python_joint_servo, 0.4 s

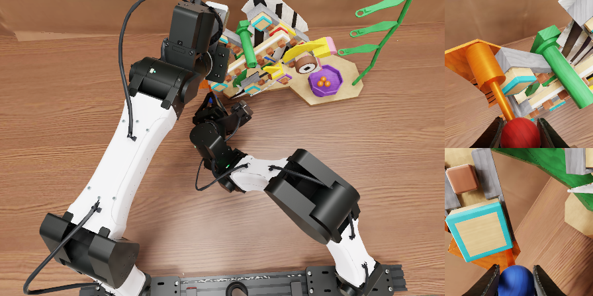R joints 47 127 66 41 46 74, 462 48 119, 98 -1 -19, -17 -51 -85, 25. L joints -25 102 106 -44 -4 -3, 464 44 321, 70 -27 -66, -36 -93 0, 26. Camera 44 46 888, 34 -2 -94, -6 -100 0
right.servo_j([0.827, 2.213, 1.152, 0.716, 0.809, 1.289])
right.gripper.move(0.025)
left.servo_j([-0.440, 1.784, 1.853, -0.775, -0.065, -0.052])
left.gripper.move(0.026)

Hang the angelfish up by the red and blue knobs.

right.servo_j([0.824, 2.218, 1.140, 0.746, 0.810, 1.286])
right.gripper.move(0.039)
left.servo_j([-0.434, 1.787, 1.859, -0.787, -0.057, -0.051])
left.gripper.move(0.044)
